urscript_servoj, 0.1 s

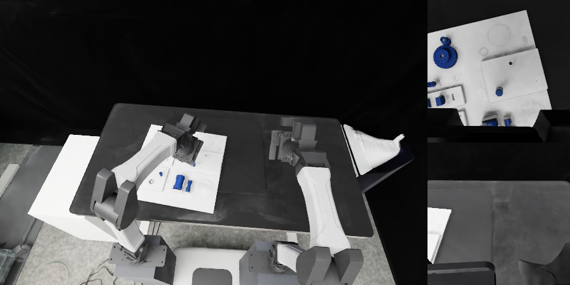R joints -1 72 70 -42 -1 0, 332 -250 207, 72 1 -69, 1 -100 0, 72. L joints -25 97 82 -53 -2 -3, 323 103 116, 35 -13 -93, -36 -93 -1, 36. Camera -118 -5 913, 56 1 -83, 5 -100 3
servoj([-0.0097, 1.2629, 1.2219, -0.7265, -0.0149, -0.0064]) # right
rq_move(7) # right
servoj([-0.4357, 1.6999, 1.4303, -0.9231, -0.0307, -0.0558]) # left
rq_move(130) # left

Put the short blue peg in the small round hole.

servoj([-0.4225, 1.7026, 1.3807, -0.8130, 0.0008, -0.0036]) # left
rq_move(131) # left
